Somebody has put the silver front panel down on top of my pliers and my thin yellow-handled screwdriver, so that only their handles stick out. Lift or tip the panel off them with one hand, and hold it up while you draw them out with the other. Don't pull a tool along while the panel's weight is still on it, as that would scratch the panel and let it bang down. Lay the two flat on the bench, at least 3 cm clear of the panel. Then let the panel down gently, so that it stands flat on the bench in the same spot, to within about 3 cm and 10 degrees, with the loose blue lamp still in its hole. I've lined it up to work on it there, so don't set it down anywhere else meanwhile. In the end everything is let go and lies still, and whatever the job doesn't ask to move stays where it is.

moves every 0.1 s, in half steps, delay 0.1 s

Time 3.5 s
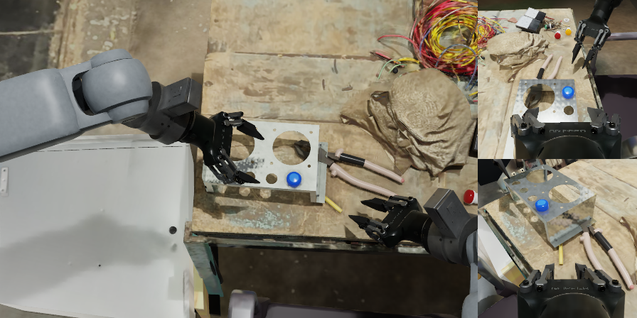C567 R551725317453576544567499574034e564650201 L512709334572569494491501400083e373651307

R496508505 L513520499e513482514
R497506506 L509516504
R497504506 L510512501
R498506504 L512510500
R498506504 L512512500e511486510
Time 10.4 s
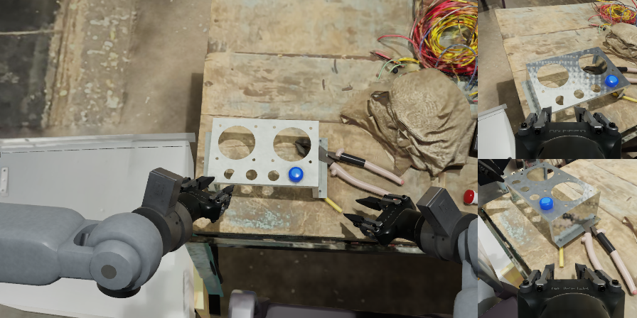C567 R550728318453576544568499574034e564652202 L493717328536572559591487460039e374668293

L477524497495466499500
L480528498494470501500
L485520502496478500500
L490516503497484499500
L490516503498488501500
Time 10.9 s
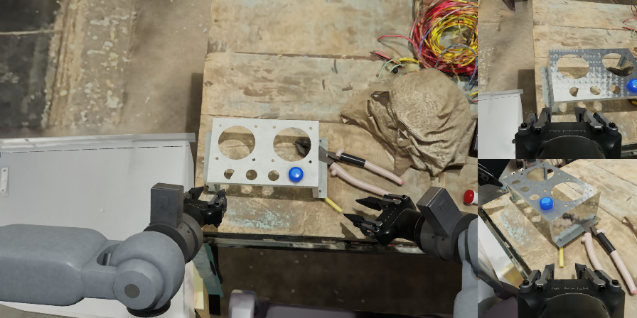C567 R550728318453576544568499574034e564652202 L488722327521574564598486484039e381673287

L494516501498490501500
L492516502499490498500
L492516502499488498500
L493512500498490501500
L497506499
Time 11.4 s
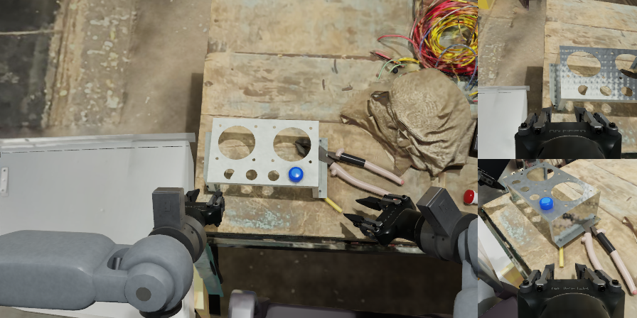C567 R550728318453576544568499574034e564652202 L487726327515575564599485494039e383675284

hold
hold
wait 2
L497508511499500503500
L495518524501500506500
L497524530501500509496
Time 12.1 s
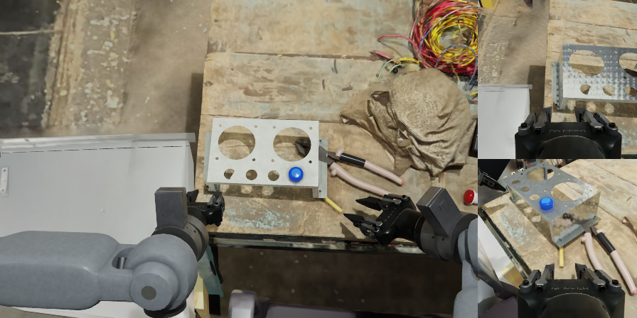C567 R550728318453576544568499574034e564652202 L486728328513575564599487495039e384675284

L500522528501500509500
L501518522501502506500
L499512514
L499510510
L502510511499500503500
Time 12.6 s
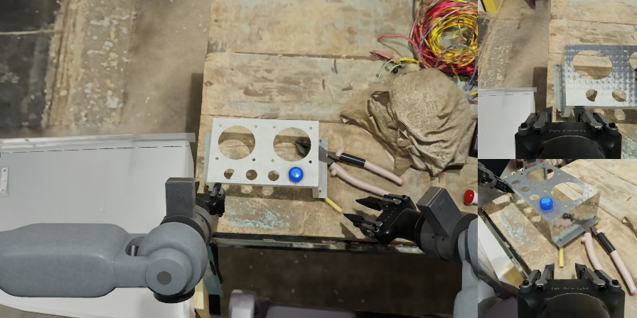C567 R550728318453576544568499574034e564652202 L486732333509576565600492495036e387674285

L501512513
L503510512
L503510512501500502500e505490513
L503510512e506488515
L502504508501502502464
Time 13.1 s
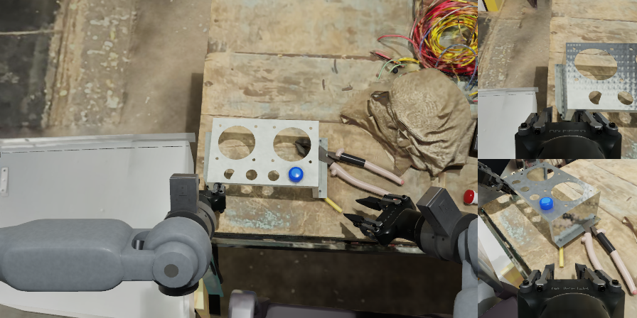C567 R550728318453576544568499574034e564652202 L486735336508576565600494496036e388674286

L501502502501502502464
L502500499500502500475
L500500500500500500495
hold
hold
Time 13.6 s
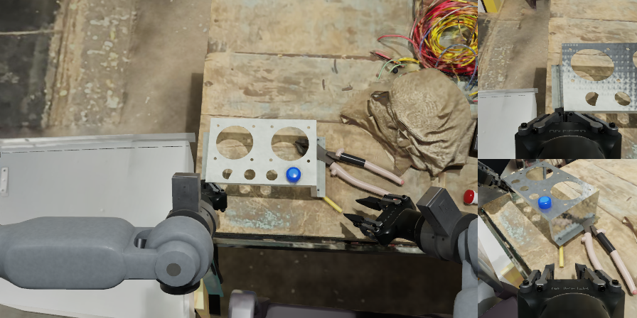C567 R550728318453576544568499574034e564652202 L486735337508576565600494495002e388673287

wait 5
L498500501501500497499
L498500501500500496499
L500500500498502489499
L501502497498502485499
L501502497499500482499
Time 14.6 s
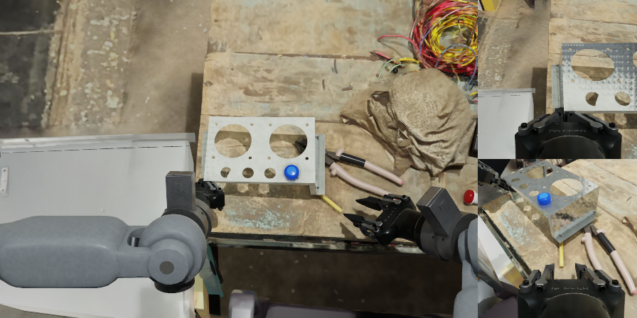C567 R550728318453576544568499574034e564652202 L486735337512575565599489495002e385673287

L500502496500500484499
L500504496499502487499
L501504495499502491499
L500504493e490496503
L499504494e498496504
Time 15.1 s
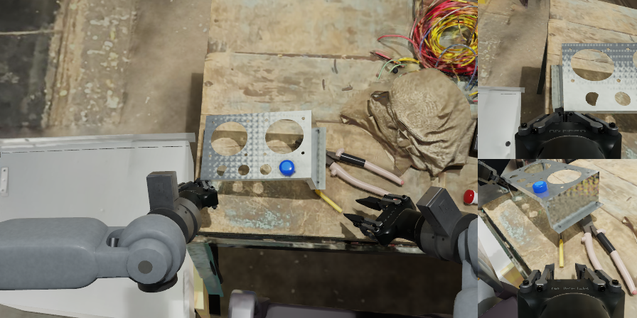C567 R550728318453576544568499574034e564652202 L486734338520573565597478495002e378674286

L501506495
L501506495
L501506495
L499506494
L500506496
L501504495
R496504500 L501504495
R492508502 L501504495
R489508502 L500506496
R489510502 L500506496
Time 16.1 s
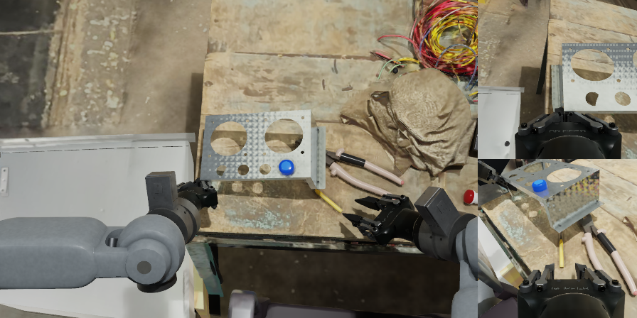C567 R549729319453576544568499574034e563653202 L486734337520573565597478495002e378673286

R490510503 L501504495
R490508503 L501504495
R491506505 L500504496
R492508507 L500504496
R491508505 L501504495
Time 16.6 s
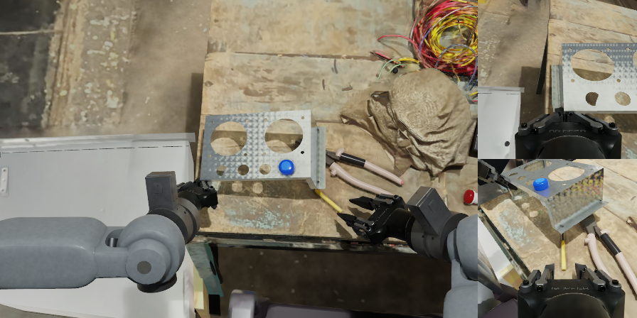C567 R547731319453576544568499574034e562654203 L486734337520573565597478495002e378673286

R493508504 L500504496
R494510506 L500504496
R494508506 L501504495
R494508506 L501504495
R495510507 L500504496
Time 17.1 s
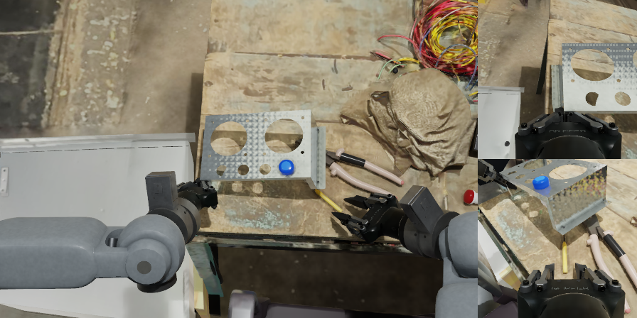C567 R545733321453576544568499574034e561656204 L486734337520573565597478495002e378673286

R494508506 L500504496
R494508506 L500504496
R495510507 L501504495
R494508506 L501504495
R493510504 L500504496
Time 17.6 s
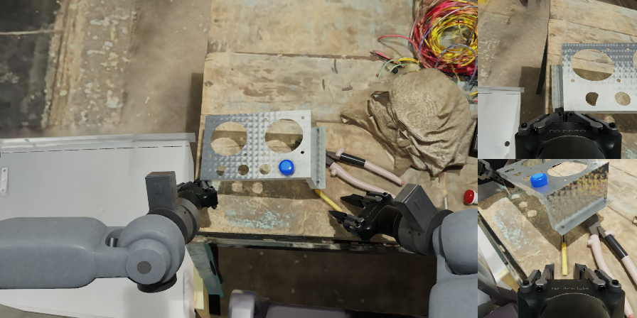C567 R544735322453576544568499574034e560657206 L486734337520573565597478495002e378673286

R496512505 L500504496
R495510503 L501504495
R499508503 L501504495
R499510503 L500504496
R500508500500500500466 L500504496
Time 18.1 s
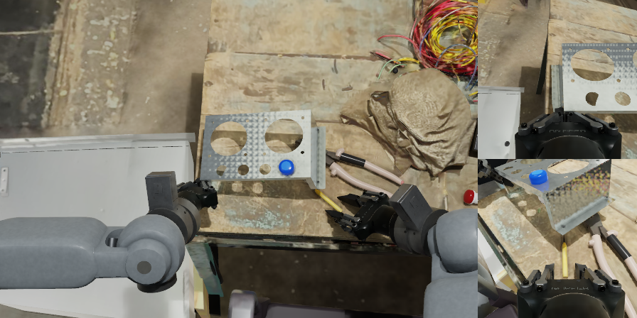C567 R543737323453576544568499574034e560658207 L486734337520573565597478495002e378673286

R500500500500500500466 L501504495
R500500500500500500477 L501504495
R500500500500500500493 L500504496
R500500500500500500493 L500504496
R508486498500496500493 L501504495
R518472494 L501504495
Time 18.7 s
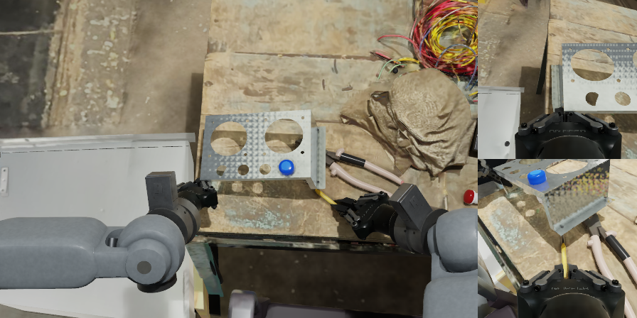C567 R543737323452576544567499574008e560658207 L486734337520573565597478495002e378673286

R547474489502486499493 L500504496
R568484481502478499493 L500504496
R557496487499488498493 L501504495
R557500487499488498493 L501504495
R558500480500478500493 L500504496
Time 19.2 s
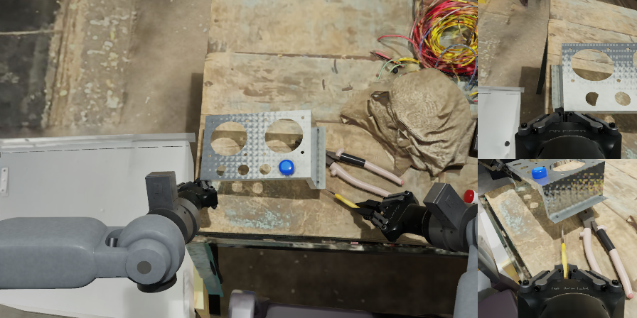C567 R553733320447576538557498582008e563655212 L486734337520573565597478495002e378673286

R556498488499486498493e514476540 L500504496
R547500493500490500493e515474538 L501504495
R543502486499486498493 L500504496
R548502486497490499493 L500504496
R534500494500492500493 L501504495
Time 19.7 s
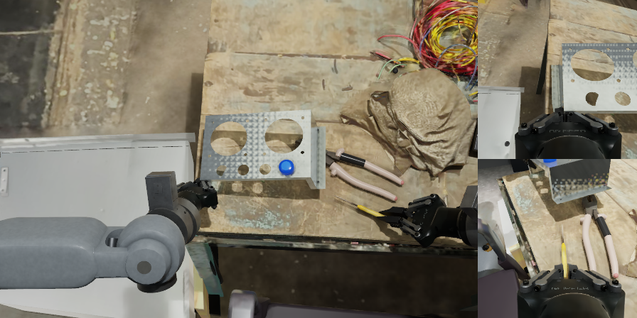C567 R565733316442576530544498590008e565650222 L486734337520573565597478495002e378673286

R521502497 L501504495
R514506496500496500493e509480520 L500504496
R511510496e508478521 L500504496
R518514492 L501504495
R518510494499498498493 L501504495
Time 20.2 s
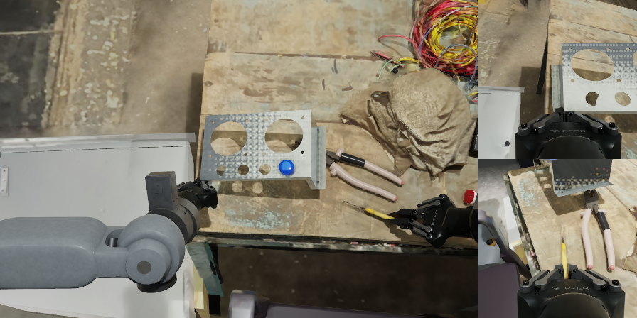C567 R569735315441576527540498591008e565648228 L486734337520573565597478495002e378673286

R512510497 L500504496
R509510499500496500493 L500504496
R507508496e504486519 L501504495
R503502501498500501517e506484510 L500504496
R506502494497500499517 L500504496
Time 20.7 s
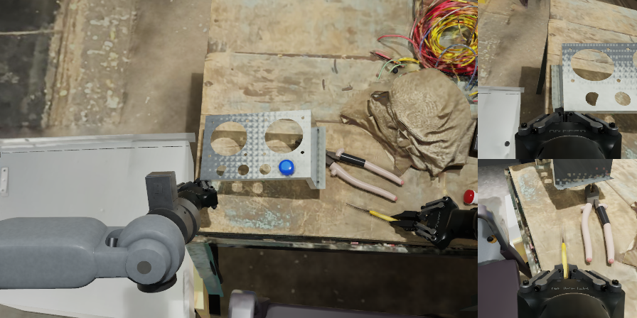C567 R571737314440576526538498592008e565647232 L486734337520573565597478495002e378673286

R505500497500500500514 L501504495
R503500498500500500505 L501504495
R503500498 L500504496
L500504496
L501504495
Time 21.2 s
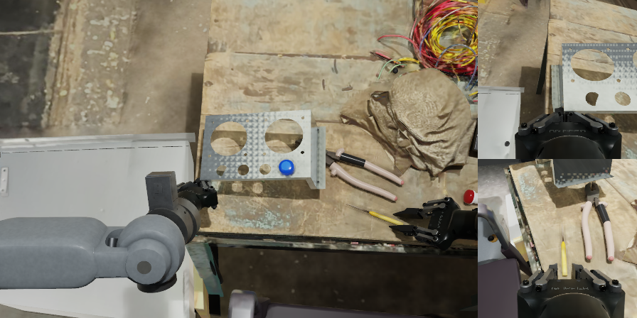C567 R572737314440576526539499592024e566646232 L486734337520573565597478495002e378673286

L501504495
L500504496
L500504496
L501504495
L501504495
L500504496
L500504496
L501504495
R500474500 L501504495
R500448500 L500504496
R487434529502502499525 L500504496
R470434555502502499525 L500504496
R456462572503500501540e502484527 L500504496
R461488572503500501529e495490542 L501504495
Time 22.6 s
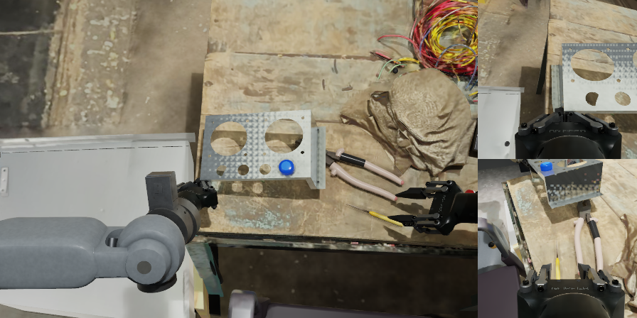C567 R568725320441576527541500591049e568643230 L486734337520573565597478495002e378673286

R466510557499502498519 L501504495
R475506545500502500506 L500504496
R480502537500502500512 L500504496
R484504532500502500511 L501504495
R484502528502500499508 L500504496
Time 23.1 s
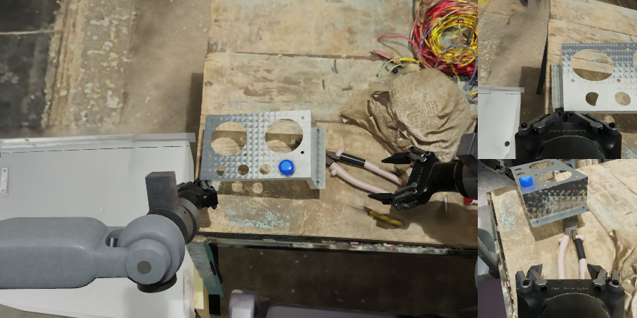C567 R562726332441576527542500591079e565642239 L486734337520573565597478495002e378673286

R488502523e498490517 L500504496
R492500518e500488516 L501504495
R494502513 L501504495
R492502514 L500504496
R491502517 L500504496
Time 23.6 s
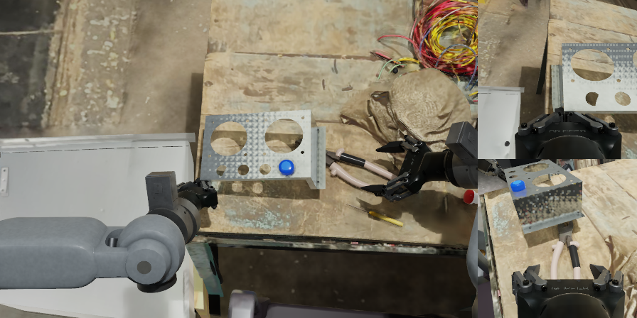C567 R559727337442577527542499591083e564641243 L486734337520573565597478495002e378673286

R491502517501502502500 L501504495
R494500510 L500504496
R499500505e504488502 L500504496
Re505488501 L501504495
R506500499 L501504495
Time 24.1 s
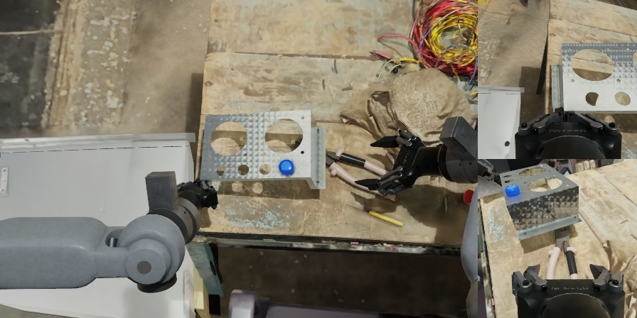C567 R557727340441576528542499591083e564641245 L486734337520573565597478495002e378673286

R506498499 L500504496
L500504496
L501504495
L500504496
L500504496
L501504495
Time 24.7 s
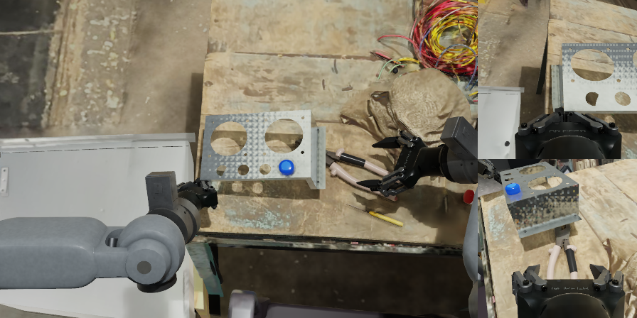C567 R558727339441576528542499591083e564640245 L486734337520573565597478495002e378673286

L501504495
L500504496
R487516505500502500500 L500504496
R476528507 L501504495
R473528502 L500504496
R476524502 L500504496
R482522506 L501504495
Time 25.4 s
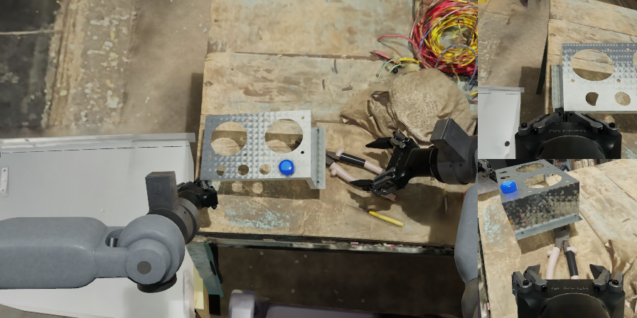C567 R555730341442576529543499590083e563642245 L486734337520573565597478495002e378673286

R483524503 L501504495
R487520501497502499500 L500504496
R489518502 L500504496
R487516501 L500504496
R488516503 L501504495
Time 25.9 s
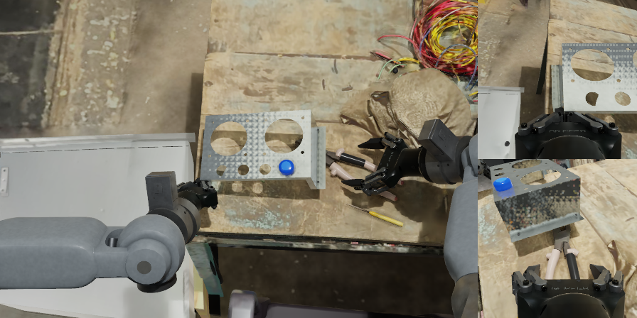C567 R552734342442576529544499590083e562643247 L486734337520573565597478495002e378673286

R488518500e498496508 L501504495
R493512500500500500460e500494504 L500504496
R499506498499500498460 L500504496
R503500501500500500460 L500504496
R500500500500500500460 L500504496
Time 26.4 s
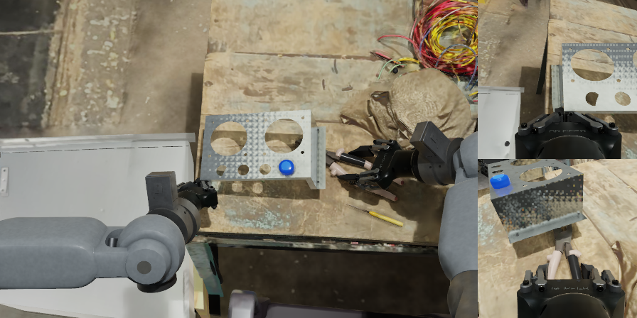C567 R550736343442576529544499590049e561643247 L486734337520573565597478495002e378673286

R500500500500500500460 L501504495
R499500498500500500460 L501504495
R499502498500500500460 L500504496
L500504496
L500504496
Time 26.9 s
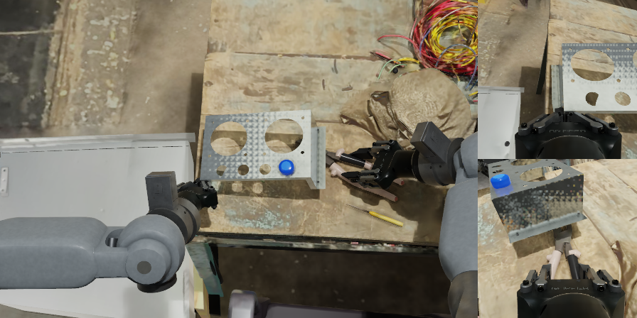C567 R550736343442576529544499590043e562643247 L486734337520573565597478495002e378673286

L500504496
L501504495
L501504495
L500504496
L500504496
L501504495
R509486495 L500504496
R517474490 L500504496
R543474479500506500490 L501504495
R562480475501510502490 L501504495
R549490481500508500490 L500504496
R551496480500508500490 L500504496
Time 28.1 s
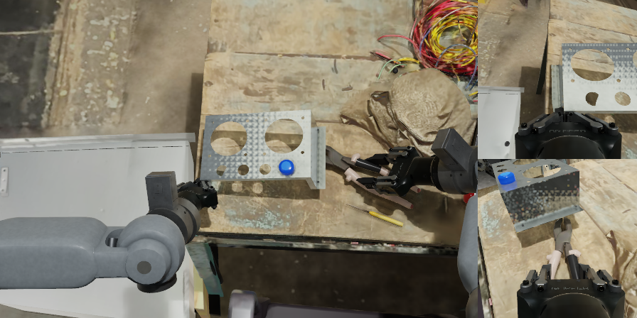C567 R558733338443577531547500588043e565641243 L486734337520573565597478495002e378673286

R552494479503508501490 L500504496
R550494478502508499490 L500504496
R548496479500508500490 L501504495
R539494487 L501504495
R538496485500506500490 L500504496
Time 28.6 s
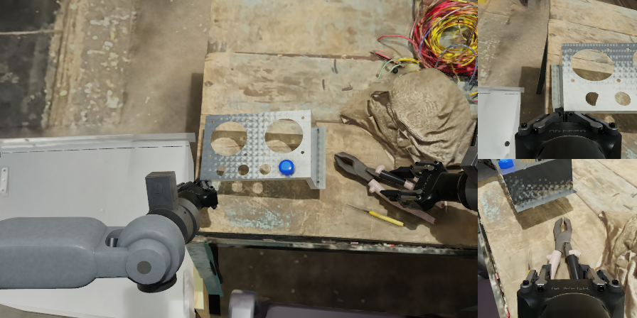C567 R569734332445577534552500585043e566640240 L486734337520573565597478495002e378673286

R533494492502506499490 L500504496
R520492498 L501504495
R514500496 L500504496
R512504497 L500504496
R512506497501502502490 L501504495
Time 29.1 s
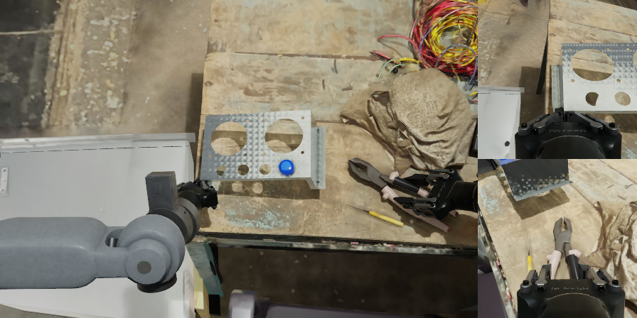C567 R575735329447577535554499584043e566640240 L486734337520573565597478495002e378673286

R510504501 L501504495
R511502503 L500504496
R511502503500504500490e498494513 L500504496
R508504502e501492509 L500504496
R507504496499500498531 L500504496
